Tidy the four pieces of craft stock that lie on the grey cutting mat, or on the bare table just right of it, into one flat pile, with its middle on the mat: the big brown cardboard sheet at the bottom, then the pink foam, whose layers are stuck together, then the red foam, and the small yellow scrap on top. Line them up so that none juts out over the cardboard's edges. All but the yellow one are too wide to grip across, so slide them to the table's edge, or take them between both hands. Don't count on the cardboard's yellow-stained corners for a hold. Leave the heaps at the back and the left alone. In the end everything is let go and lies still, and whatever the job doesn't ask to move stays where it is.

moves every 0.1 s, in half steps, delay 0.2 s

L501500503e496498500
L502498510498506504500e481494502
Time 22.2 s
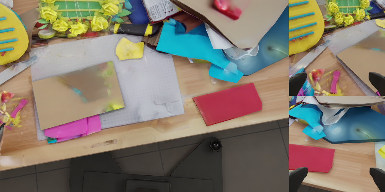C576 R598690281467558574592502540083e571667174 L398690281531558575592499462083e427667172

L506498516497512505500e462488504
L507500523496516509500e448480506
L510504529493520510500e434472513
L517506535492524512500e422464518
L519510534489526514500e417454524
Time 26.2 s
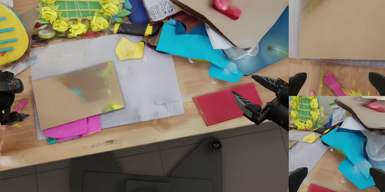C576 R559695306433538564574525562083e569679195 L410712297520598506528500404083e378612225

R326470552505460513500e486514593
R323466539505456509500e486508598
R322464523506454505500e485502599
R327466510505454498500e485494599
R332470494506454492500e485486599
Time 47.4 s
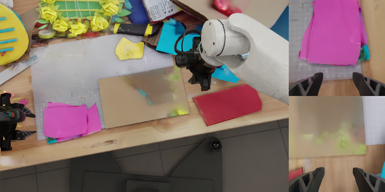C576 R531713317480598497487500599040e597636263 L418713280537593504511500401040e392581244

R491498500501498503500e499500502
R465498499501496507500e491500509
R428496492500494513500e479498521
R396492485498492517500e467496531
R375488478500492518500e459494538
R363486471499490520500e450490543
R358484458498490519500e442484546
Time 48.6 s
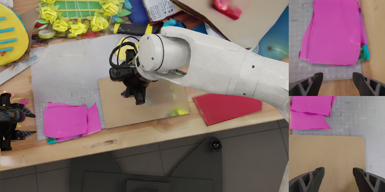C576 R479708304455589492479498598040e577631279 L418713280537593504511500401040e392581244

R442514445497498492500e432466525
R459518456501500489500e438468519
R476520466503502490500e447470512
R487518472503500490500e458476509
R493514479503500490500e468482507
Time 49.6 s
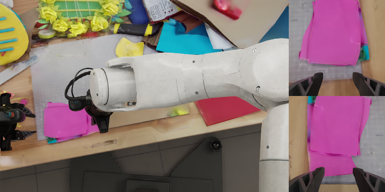C576 R461713288463593493480500598040e554620287 L418713280537593504511500401040e392581244

R498500495
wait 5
R496508498500502500495 L502508501
R495516497500504500495 L504516502
R496514498 L503516499
R496512498500504500500 L501516498500502500500
R496514500e488496501 L503518499
R495514497500504500500e484494501 L504518497
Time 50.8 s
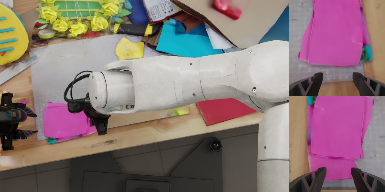C576 R460715287463593493482500598035e553621286 L419715281537593504510500401040e392583245

R498512504 L503516499500502500500
R497510501500504500500 L501514498
R496510498 L501512498
R496510498 L503512499
R497506501501502498500 L503510499
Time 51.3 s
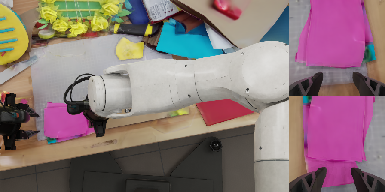C576 R458718287462593495485500599035e551622287 L419718281537593504509500400040e391585246

R499506502e488492501 L501510498
R498506499e488490501 L501510498
R500508504 L502510496
R500508504 L502510496
R499508502 L502512496
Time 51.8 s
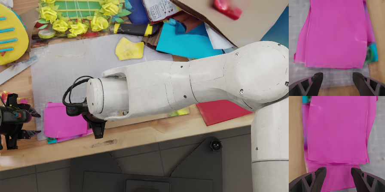C576 R458720286463593495486500599035e549622287 L419720282537593504509500400040e391587247

R499508502 L501512498
R499506502 L501510498
R499506502 L501510498
R499508502 L502510496
R499508502 L502510496
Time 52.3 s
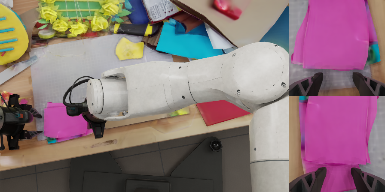C576 R457722286463593495486500599035e548623286 L420722282537593504508500400040e390589248

R500506500 L501510498
R500506500 L499508497
R501504503 L499506497
Re496492500 L502504496
L502504496
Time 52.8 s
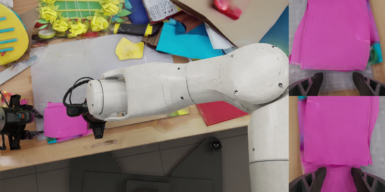C576 R457723286463593495486500599035e548623286 L420723282537593503508500400040e390590248

L502504496
L502504496
hold
hold
hold
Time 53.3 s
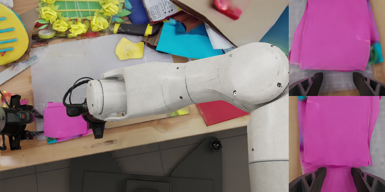C576 R457723286463593495486500599035e547623286 L420723282537593504509500400040e390590248

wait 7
R498500499 L504498497
R496498500 L505496498
R490498497 L512496499
R486498498 L512496503
R488498497 L509496504
R491498496 L505498503
R489496495 L505498503
R489496495 L507498503
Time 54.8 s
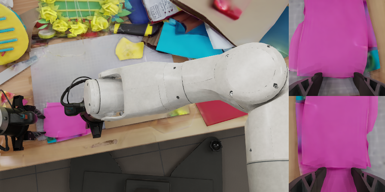C576 R456723287464593496487499599035e546623286 L422723281537593503509500400040e390590249

R490496493 L508498502
R490496493 L508496502
R490494493 L508494502
R492494494 L508494502
R492494494 L505494503
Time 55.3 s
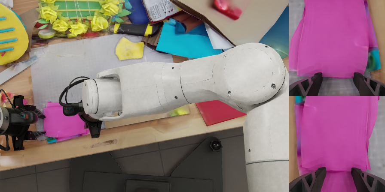C576 R455723287464593496487499599035e545623286 L422723281537593503509500400040e390590249

R492490494 L503490504
R492486494 L503486504
R491478496 L505480504
R493474497 L505476504
R493480497 L505482504
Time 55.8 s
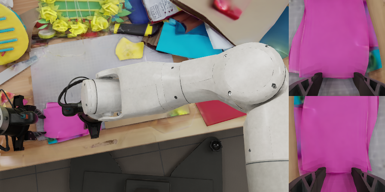C576 R455721286464593496487500599035e545622286 L423721281537593503509500400040e391588248

R493490497e496486500 L505492503
R493494497e496488500 L505494503
R493494497 L505494503
R493496497 L505496504
R493496497 L505496503
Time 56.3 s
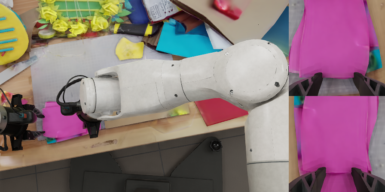C576 R455719286464593496487500599035e545620287 L423719281537593503509500400040e391587248

R493496497 L504496502
R495496497 L504496502
R495496497 L504498502
R495496496 L504498502
R495498496 L504498502
R495498497 L504498502
R496498498 L504500502
R496498498 L504500502
R495498497 L504498502
R495498496 L504498502
R497498496 L504500502
R497498496 L504500502
R506498501 L515498505
R516498503 L527498509
R522498504 L533500509
R522498504 L534502508
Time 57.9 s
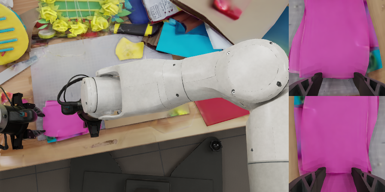C576 R456719287464593496487499599035e546619287 L424719282536593503509500400040e392586248

R521498503 L534500508
R521498501 L534500508
R523498502 L534500508
R521498503 L534500508
R521498503 L532500507
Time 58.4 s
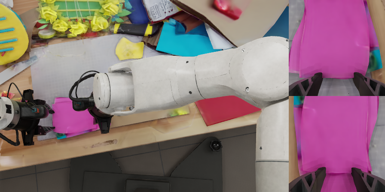C576 R463719290464593496487499599035e551617287 L431719284536593503509500400040e393587251

R521498503 L534500508
R523498502 L534500508
R521498501 L534500508
R521498503 L532500507
R521498503 L532498507
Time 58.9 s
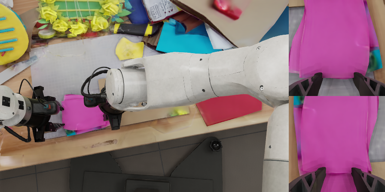C576 R469719292464593496487499599035e557615287 L437719287536593503509500400040e394588254

R521498503 L534498508
R523498502 L534500508
R521498501 L534500508
R521498503 L534500508
R521498503 L534500508
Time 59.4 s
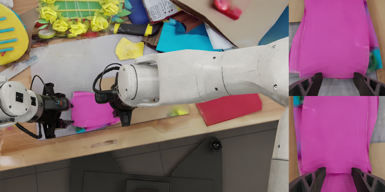C576 R476719294464593496487499599035e562613286 L444719289536593503509500400040e397589257

R521498503 L534498508
R521498503 L532498507
R521498503 L534500508
R521498503 L534500508
R521496503 L533498509
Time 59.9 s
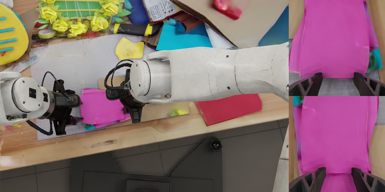C576 R483719297464593496487499599035e566612285 L451719291536593503509500400040e400590261

R520496505 L532498511
R520496505498498504500 L532500511
R520496505 L533500509
R520496505 L533500509
R518498504 L532500511
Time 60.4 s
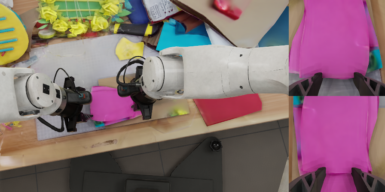C576 R491719299464593495486500599035e571610283 L459719294536593503509500400040e403591265

R518498504 L531498510
R509496500 L522498506
R507496499 L522498506
R511496501 L523500507
R510496503 L522500509
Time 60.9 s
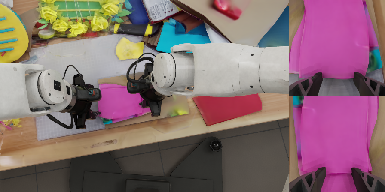C576 R495720301464593496487500599035e574609282 L463719295536593503509500400040e406592268

R508496502 L521500508
R508496502 L521500508
R508498502 L521498508
R504498500 L519498507
R504496500 L519498507
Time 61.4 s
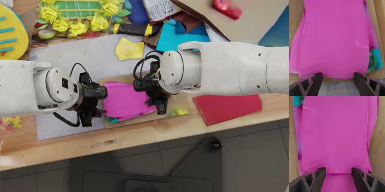C576 R500720302464593495486500599035e577608281 L468719296536593503509500400040e408593270

R504496500 L517498506
R503496499 L517498506
R503498499 L515500505
R503498499 L515500505
R500496500 L515498505
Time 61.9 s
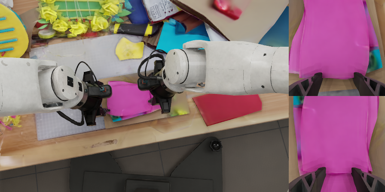C576 R502720303464593495486500599035e578607281 L470719297536593503509500400040e410593271

R498496499 L513498506
R498496499 L513498506
R501498498 L513500504
R501498498 L515500505
R501496498 L515498505
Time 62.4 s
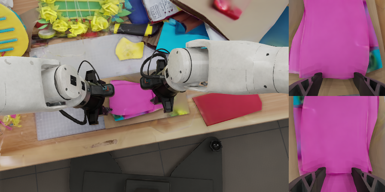C576 R504720303464593495486500599035e579607280 L471719298536593503509500400040e411593272

R500496500 L514498507
R500496500 L513498504
R501496498 L513498504
R501498498 L515498505
L512500503
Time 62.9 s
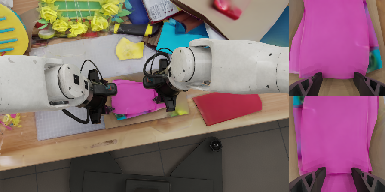C576 R505719304464593495486500599035e580607280 L473719298536593503509500400040e412594273

R495496497 L510498503
R495496497 L507498503
R495496497 L507498503
R495498497 L507498503
R495498497 L507498503
R495498497 L508498502
R495498496 L508498502
R495498496 L508498502
R495498496 L508498502
R495498496 L508498502
R495498496 L508498502
R494498495 L508498502
R494506495 L508508502
R495514496 L508518502
R495512497 L508516502
R495506497 L507508503
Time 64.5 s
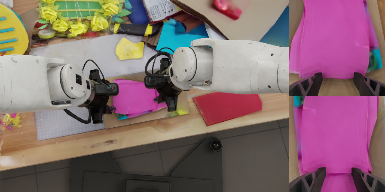C576 R506720304463593495486500599035e580607280 L474721299536593503509500400040e412594274

R498504499 L504502502
R502504501 L497500501
R506500501 L496498500
R509498500 L492498498e504490500
R513492502 L488492501e504484497
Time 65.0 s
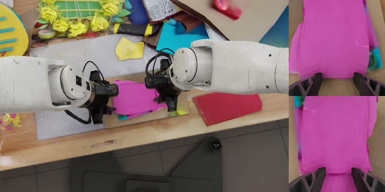C576 R506722304463593495486500599035e580608280 L474722299537593503509500400040e413596274

R517488502 L486488502
R516482503 L487482500
R514480502 L487478500
R513476502499500497510 L488476501
R513476502499500497510 L488476501
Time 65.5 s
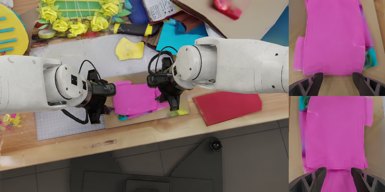C576 R507718304462592495485499599035e582605278 L473718298538592503508500400040e412592272

R512476503501502498505 L488476501
R510476503 L488476501
R508486502 L488488501
R507496503 L490500502
R508502502 L491504500
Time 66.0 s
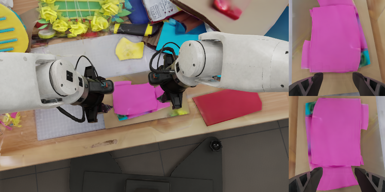C576 R508712304462592495484499599044e583602277 L472711298538592503508500400040e410587269

R508502502 L491504500
R508502502 L491504500
R508502502 L490504502
R505500503 L493502501
R504500502 L495502502
R504502502
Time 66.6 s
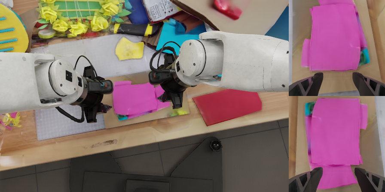C576 R508712304462592495485499599044e584602277 L472712298538593503509500400040e410587269

hold
hold
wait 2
R512500497498500499495 L510500498500496500500
R524500496498498499495 L519500498
R528498498 L528500493498498499500
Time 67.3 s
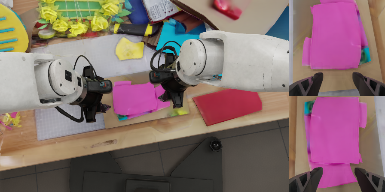C576 R509712304463593494485500599043e584601277 L471712299537593504510500400040e410587269

R529498496 L529502492
R527498495503498499500 L529502492499498502500
R527498495 L527502491499496502500
R526498497 L527500491
R521498497 L522502491
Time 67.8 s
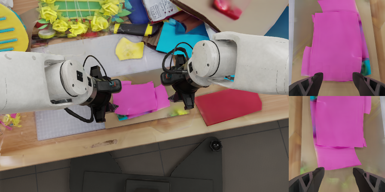C576 R516712304464593494484500599040e588600274 L477711299536593505513500401040e413588271

R522498495500498500500 L523502493498498499500
R525498494 L526500492498496499500
R527498495500498500500 L526500492
R525498494 L527502491500498500500
R527498495500498500500 L527502491
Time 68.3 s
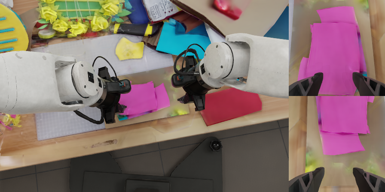C576 R523712303464593494483500599040e592599270 L483711298536593506516500401040e415589273

R528498493 L527500491499498502500
R528498493501498498500 L526500492499496502500
R522498495 L524502492
R520498494 L522502491498498499500
R525498494500496500500 L526502492
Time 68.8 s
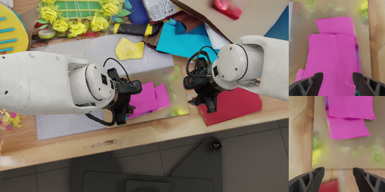C576 R531711301465593494482500598040e596598267 L489711297535593507519501402040e419590275

R528498493 L528500493500498500500
R526498497 L525500494
R527498495 L525500494499498502500
R527498495 L525502494497496501500
R527498495500498500500 L527502495
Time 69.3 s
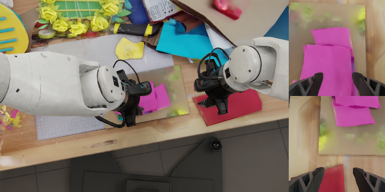C576 R538711300465593493480500598040e600597263 L495711296534594508522500402040e423591278

R522498495 L522502495500498500500
R523498498503498499500 L522500495500496500500
R526498497 L525500494e527496509
R527498495500498500500 L527502495500498500500e531496509
R526498497 L525500499
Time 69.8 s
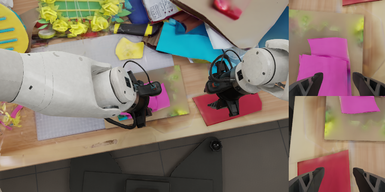C576 R545711298466594493479499598040e603597259 L501711295534594508525499403040e427592280

R527498500 L527498500500496500500
R530498499500498500500 L527500495
R530498499 L525502494500498500500
R522498500 L520502494
R521500501501498498500 L521502493499498502500e531494504
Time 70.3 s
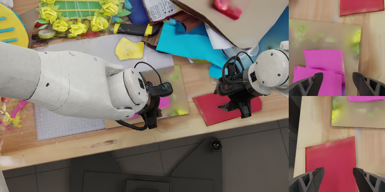C576 R552711297466594492478500597040e606597255 L507710295534594510528500404040e433592281

R527500504 L525502494499496502500e536492504
R529500505 L526498501
R530500503502498501500 L526498501503496499500
R530498503 L526500497
R530498503 L528502493498498499500
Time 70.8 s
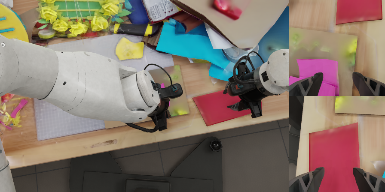C576 R558711297466594492476500597040e608597252 L512711294532594510531500405040e439592282

R529500505501498498500 L527502495500496500500e535494501
R522500504 L522502495e536490500
R522500506 L521500499502498501500
R525500508 L521500501
R530500508500498500500 L526500497500498500500
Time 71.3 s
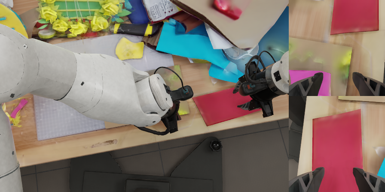C576 R565711298467594492475500597040e609597250 L518711293532594511533500406040e445592283

R530500508 L525504494497496501500
R529502509501498498500 L527504495e534496499
R527502509 L525504494500496500500e538492496
R528502507 L522500500
R526502506 L521498501
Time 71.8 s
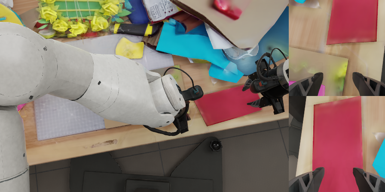C576 R572711300467594491474500596040e610598249 L524712292531594511536499407040e451592283

R523502507501498498500 L522500500500498500500
R521502508 L520504494
R519502507 L519504493500498500500e529496494
R517502506 L516502494e530492492
R515502505 L513500500502498501500
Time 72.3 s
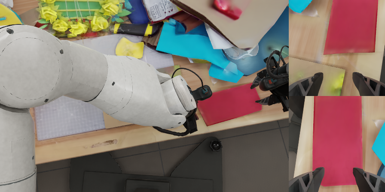C576 R578712302468594491473500596040e610598249 L529712292531594512539500408040e456593283

R514502507500496500500 L513500502
R513502506 L514500498
R511500505 L511502496500498500500
R508500506 L510502494
R508500506 L510502494
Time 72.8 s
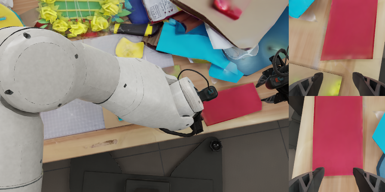C576 R582712303468594491472500596040e610599250 L532712293530594514540501408040e461592282

R506500505 L509502495
R505500504 L509504495e515498496
R505498504 L509504495497498501500e515498496
R505498504 L507500499
R504500506 L506498501
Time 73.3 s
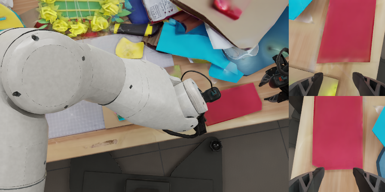C576 R585712304468594491472500596040e610599250 L534712292530595513541500409040e463592282

R504500506 L508500497
R505498504 L508500497
R503498504 L509500495
R503500504 L509502495
R505500504 L509502495500498500500
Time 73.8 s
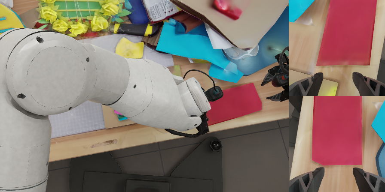C576 R586712304468594491472500596040e610600251 L535712292530595513542500409040e464592282

R504500506 L507502495
R502498505 L507502495
L504502495
L503502495
L503502495
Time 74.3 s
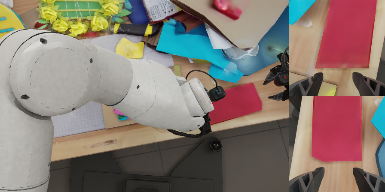C576 R588713305469594491472500596040e609600251 L536712292529595514542500409040e465593281

L503502495
L502502496
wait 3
R499510502 L501510498
R501518503 L499518497
R500516500 L498516499
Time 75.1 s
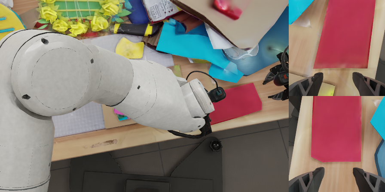C576 R587713305468594491471500596040e609600251 L537713291530595514542500409040e465593281

R500516500 L499514502
R499516502 L499516502
R502518501 L497518501
R502510501 L499510502
R500510500 L499508502
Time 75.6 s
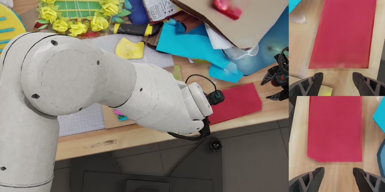C576 R588717306468594491471500596040e608602254 L536717291530595513542500409040e467596282

R499512502 L499510502
R500512500 L497514501
R500512500 L499512502
R500510500 L499508502
R500508500 L499508502
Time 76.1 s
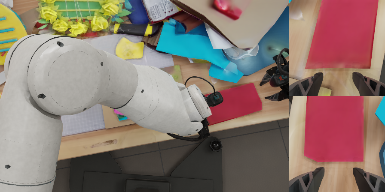C576 R588719306468594491471500596040e607603255 L536720290530595513542500409040e468598282

R498508499 L501508503
R498508499 L501508503
R498510499 L500506504
R498510499 L498508504
R498508499 L501508503e511500496
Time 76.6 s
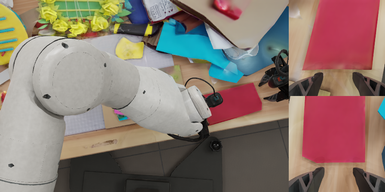C576 R587721306468594491471500596040e607604256 L537722290529595513542500409040e468600282

R498506499 L501506503e511498496
R498508499 L500504504
R498508499 L500504509
R498508499 L500506504
R500506500 L500504500
